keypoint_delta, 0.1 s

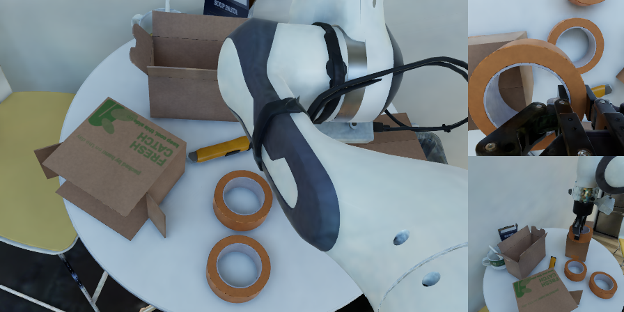R 145 616 405, -1 100 1, -100 -1 -7, 19. Camera 824, 10 85 51, 99 -12 0

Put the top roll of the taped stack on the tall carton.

R540496511483500498521501501
